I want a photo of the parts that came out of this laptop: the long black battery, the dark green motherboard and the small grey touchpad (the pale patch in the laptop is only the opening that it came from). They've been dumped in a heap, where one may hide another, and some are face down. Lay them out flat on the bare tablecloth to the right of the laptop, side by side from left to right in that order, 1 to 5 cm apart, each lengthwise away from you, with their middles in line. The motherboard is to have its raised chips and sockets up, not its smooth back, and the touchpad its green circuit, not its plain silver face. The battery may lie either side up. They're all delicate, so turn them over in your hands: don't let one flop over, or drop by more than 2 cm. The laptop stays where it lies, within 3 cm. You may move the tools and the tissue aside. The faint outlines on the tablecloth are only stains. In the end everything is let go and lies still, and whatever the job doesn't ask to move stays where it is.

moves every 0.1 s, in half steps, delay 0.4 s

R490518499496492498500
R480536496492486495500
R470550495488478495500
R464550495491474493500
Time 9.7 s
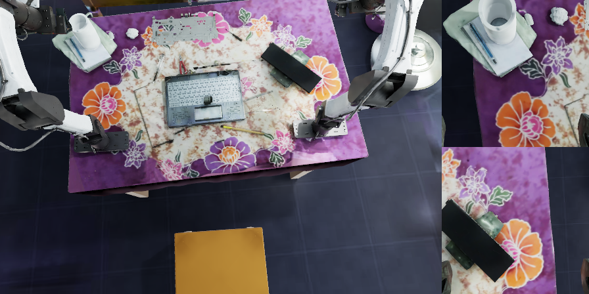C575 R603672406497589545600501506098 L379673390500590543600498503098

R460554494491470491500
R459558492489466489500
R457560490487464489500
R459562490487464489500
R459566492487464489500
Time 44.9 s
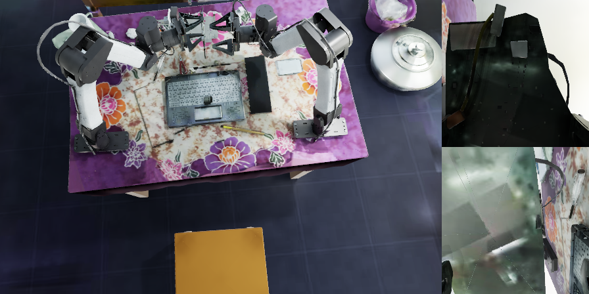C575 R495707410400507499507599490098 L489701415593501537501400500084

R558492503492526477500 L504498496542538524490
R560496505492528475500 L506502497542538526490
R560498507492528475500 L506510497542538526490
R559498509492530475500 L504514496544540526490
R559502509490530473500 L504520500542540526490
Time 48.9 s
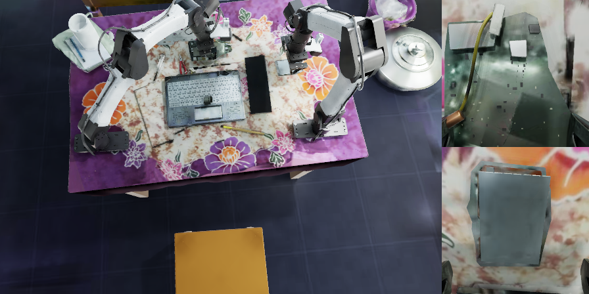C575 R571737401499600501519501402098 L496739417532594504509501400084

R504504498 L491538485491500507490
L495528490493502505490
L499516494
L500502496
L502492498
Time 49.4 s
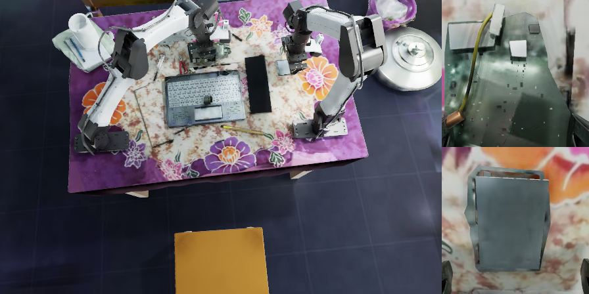C575 R572738401500600500517500401098 L495742416531595502509499400084

L502490500
L502492500
L504492500
L502492500
L504492500
L504492500
L504492500
L504492502
L504492502
L502492504
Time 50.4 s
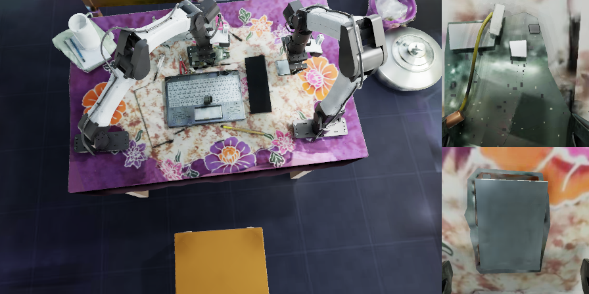C575 R572738402501600500516500401098 L494746415528596499509497400084

L502494502
L500496502
L500496502
L500496502
R502514504502500502486 L500500502
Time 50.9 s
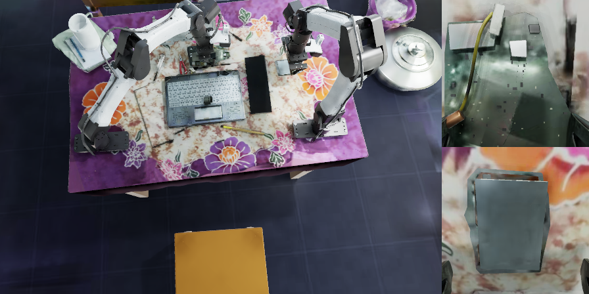C575 R572738401501600500516500401098 L495745415528596499508497400084

R501526506502502504486 L500504502
R502526504500502504493 L500504502
R498524500 L500508502
R496520502 L498510500
R494520501 L498512500
R494520501 L496514498
R494518501 L494516495
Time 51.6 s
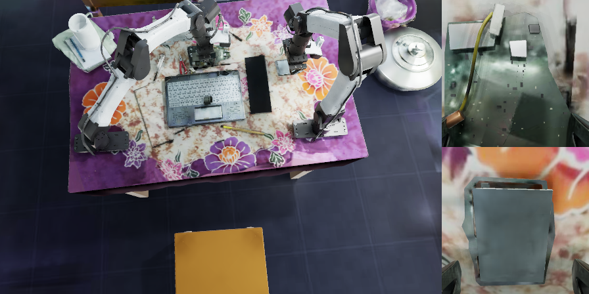C575 R573741402500600501515501401085 L495745415529596499508497400084

R494518501 L492518495
R494516499 L493520493
R494512499 L493520493
R494506499 L491518493
R494502501 L493514493
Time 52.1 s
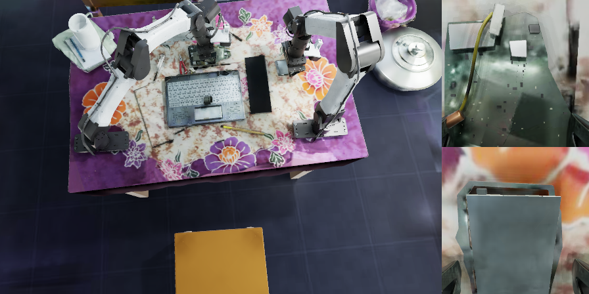C575 R573745402500600501514501401085 L495745416530595501508498400084

R494502501 L493514493
R494502501 L493514493
R494502501 L493510493
R496500502 L493510493
L492510495
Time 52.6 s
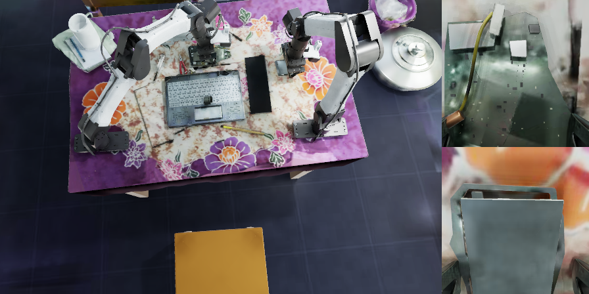C575 R573747402500600500514500401085 L495746416530595501508498400084

L492510495
L492510495
L494508495
L494508497
L496508500
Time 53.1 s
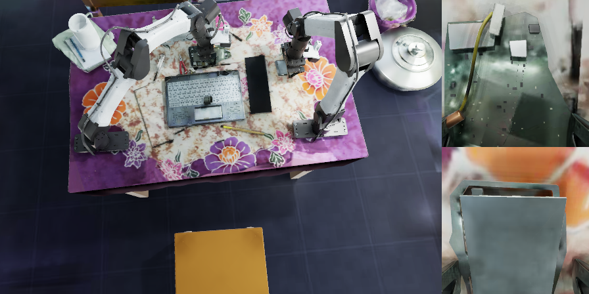C575 R573747402499600500515500401085 L496746416530595501508498400084

L496508500
L496508500
L496508500
L496508500
L496506500
L498506500
L498506500
L498506500
L498506500
L498506500
L498506500
L498506500
R500500502502500500466 L498500500500500502515
R500500502502500500466 L498498500500500502515
R500500500500500500485 L504494504502500498510
R500500498500500500491 L505494509
R500500500500500500491 L505494509
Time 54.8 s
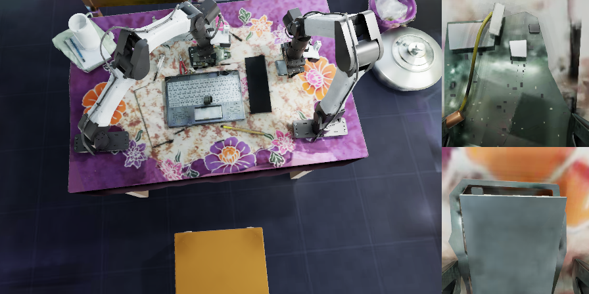C575 R573747402499600500515500401075 L495747415530596500508497400086

R500500500500500500491 L503496506
L505496507
L506496505
L506496505
L503496506
L503496506
L504496504
L504496504
L504496504
L504496502
L504496502
L504496502
L504496502
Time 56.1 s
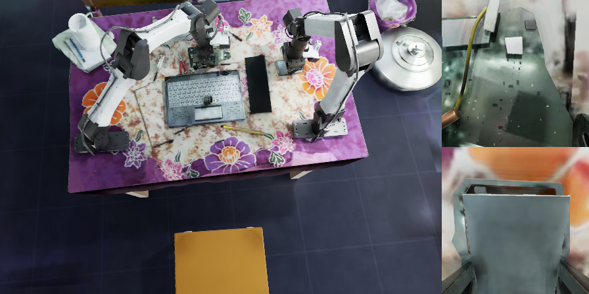C575 R572747402499600501515501401061 L495747414528596499508497400098

L504496500
L504496502
L502496502
L502496502
L504496500
L502496500
L502496500
L502496500
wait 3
R498478500 L502478500
R496456500502498502490 L500458500
R485440507507496507490 L500444502496496496500
R472428518517492512490 L500444500493494493500
R458422520522486518490 L498446498487490489500
R450424516522482522490 L494452499483488486500
R433434510526476528490 L486462499476482482500
R423440507527470533490 L486464501472478477500
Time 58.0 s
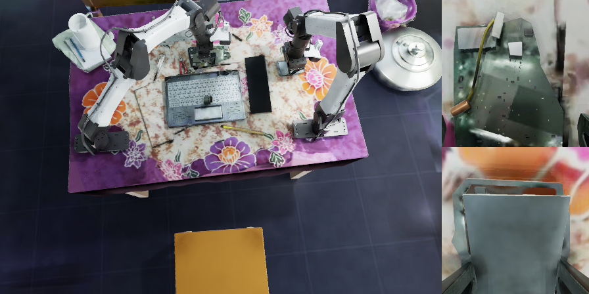C575 R573744401499600498515499401061 L495740414529596499508497400098

R415448504529468537490 L482464496466476473500
R416458492525466536490 L483456490464474471500
R417466484523464534490 L485440489465474467500
R417466482523464534490 L489424487465474463500
R417464482525464536490 L489420487465474463500
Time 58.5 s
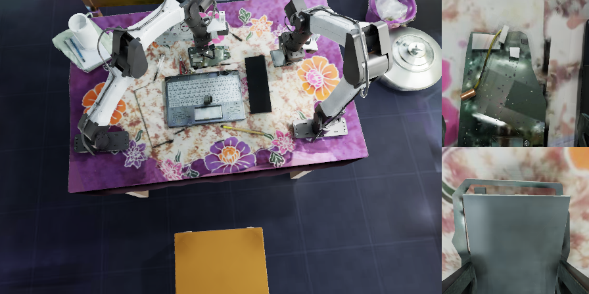C575 R563732406483598514525518405061 L494734415538592492517484403098

R419462481523464536490 L487424485463474463500
R420462479523462536490 L487430485463474465500
R418460478523462534490 L486432483461474464500
R418460477525462534490 L486430483461474464500
R418460475525462534490 L484428482461474464500
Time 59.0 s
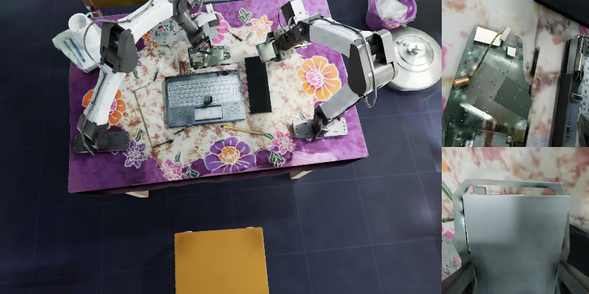C575 R548727408459587527535542417061 L491730414556581481529460413098

R420460473523460534490 L482428482461474464500
R420462473523460534490 L482428482459474466500
R420468473523460534490 L480430480457474466500
R420480469519460532490 L480432480457474468500
R423488467515460530490 L476434478453476468500
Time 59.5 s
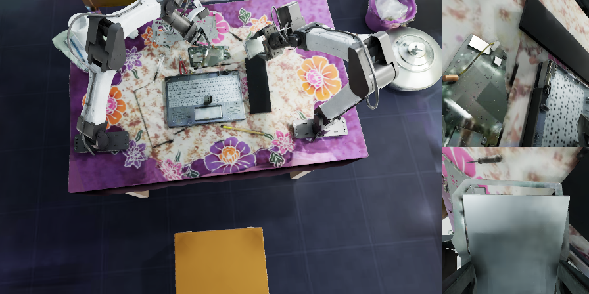C575 R533720410435569532538566435061 L490724414574563479533437430098

R425486467518460528490 L474434478453476470500
R425484467518460528490 L472438477449476469500
R425482467520460528490 L472442475446476471500
R422480469519460530490 L470446475444478473500
R422474471521460530490 L470452475440478476500
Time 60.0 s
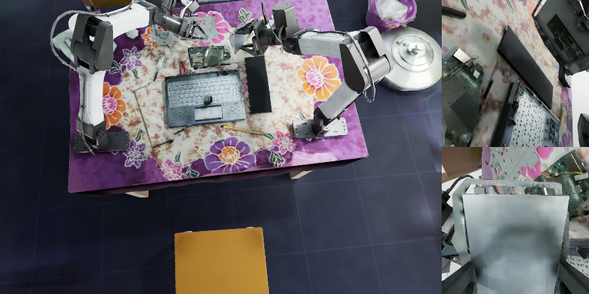C575 R519712411417547529532584457061 L488718415588544483529421447098

R444476475512468519490 L474466480449484487500
R448470477512472519490 L475470484451486488500
R445462481516472522490 L477466488463486485500
R443466483516472522490 L477468490463484487500
R460478480509478515490 L479478492468488493500
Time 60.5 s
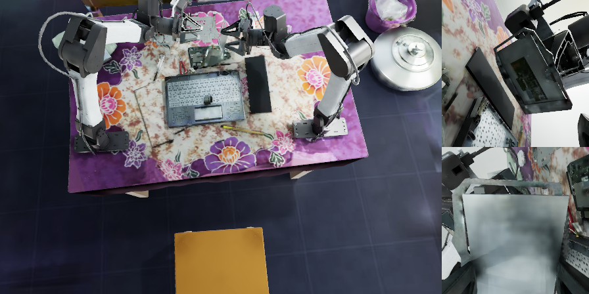C575 R504709409404523515520596479061 L486709414598518492515406470098

R466480481507482513490 L482476496474488494500
R465476483507482513490 L482472500483486492500
R463476485507482513490 L482474502485486493500
R467480483505484510490 L482476502485486493500
R469482483505484510490 L482476504487486493500
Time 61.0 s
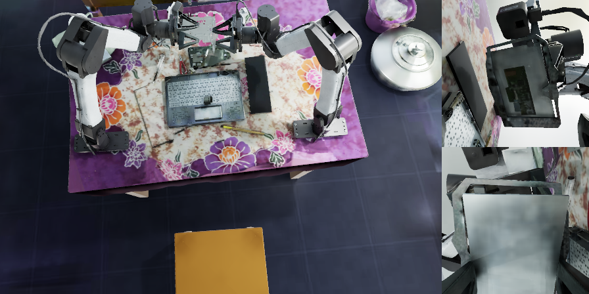C575 R497706409401511506511599490061 L484706412600508496508401489098

R469480483507484511490 L482478504486486495500
R469480485507484511490 L484480505488486495500
R473482484505486507490 L484480505492488495500
R479486484502490504490 L486480505496490498500
R484486482502492504490 L486482505498490498500
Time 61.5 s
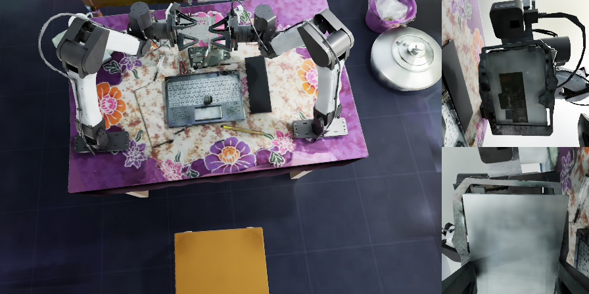C575 R492704409400504500504600496061 L483704412600502499502400498098

R485488485502492502490 L486482505500492498500
R485488485502492502490 L486484503502492498500
R485490487502492502490 L490484503504494498500
R489492489500494502490 L494486503
R495496493 L498494502
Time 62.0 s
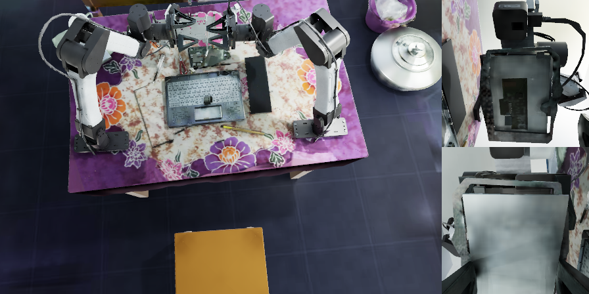C575 R490703409400501497501600498061 L483703412600500502500400503098

hold
hold
hold
hold
hold
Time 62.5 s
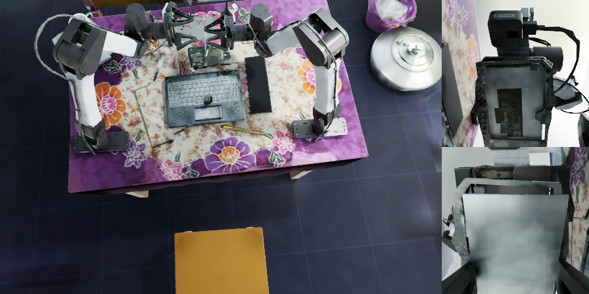C575 R489702407400500494501600498061 L481701413600500505499400503098

L514500501500500500488
L526500502502500498488
L528500503502502498495
L534502505
L540504504
L542508504
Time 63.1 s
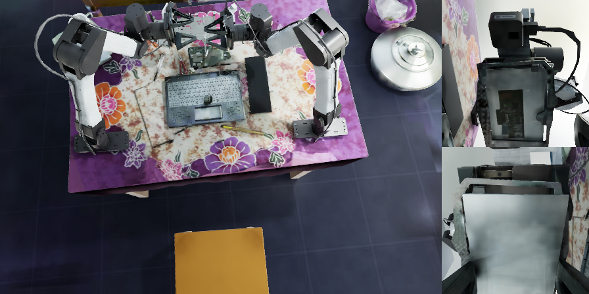C575 R488702407400500493500600498061 L481701413600500506499400503089

L540516506
L537520507
L537522507496504500500
L538522505
L534522505
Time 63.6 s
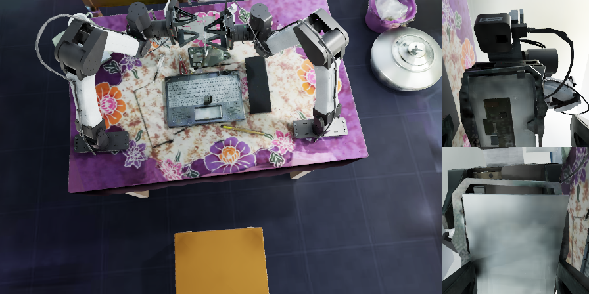C575 R488702407400500493500600498061 L484698413600498506498400499087

L528518503494502501500
L522516504
L520518502494502501500
L520518502494504501500
L520518502494504501500
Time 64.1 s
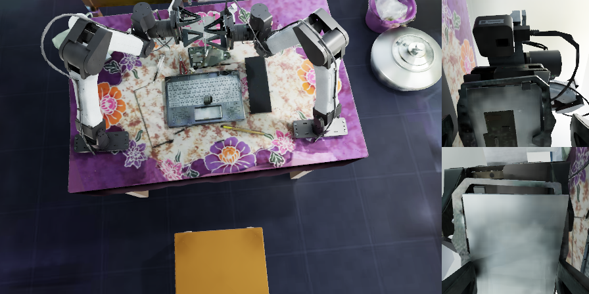C575 R488702407400500493500600498061 L487699414600497506497400499087

L516516499496504502500
L510512499
L504506500
hold
hold
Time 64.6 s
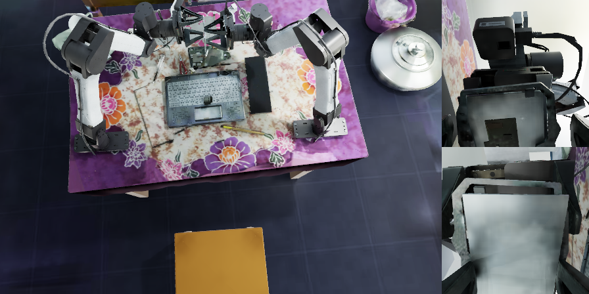C575 R488702407400500493500600498061 L489700414600497506497400499087

hold
L500500500500500500463
L500500498500500500463
L500500498500500500483
L500500498500500500491
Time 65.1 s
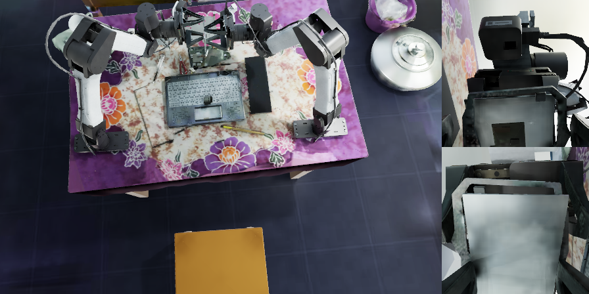C575 R488702407400500493500600498061 L490701414600498505498400500087

L500500498500500500491
L500500498500500500491
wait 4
R500500500502500500524
R500500500502500500524
R500502500500500500514
hold
